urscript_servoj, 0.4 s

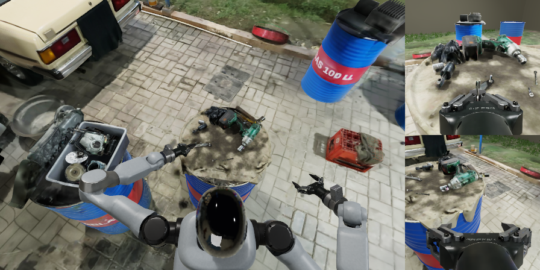R joints -143 47 110 122 53 -31 -48, 304 -453 165, 74 31 -60, 40 -92 2, 102. L joints 159 25 -86 -101 -78 -10 8, 556 116 45, 59 -71 -39, -77 -64 1, 5. Camera -112 41 1252, 52 2 -85, 2 -100 -1
servoj([-2.4984, 0.8152, 1.9250, 2.1329, 0.9308, -0.5374, -0.8435]) # right
rq_move(0) # right
servoj([2.7813, 0.4310, -1.5046, -1.7653, -1.3680, -0.1755, 0.1372]) # left
rq_move(243) # left

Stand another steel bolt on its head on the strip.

servoj([2.7640, 0.4402, -1.4828, -1.7617, -1.3755, -0.1823, 0.1339]) # left
rq_move(255) # left
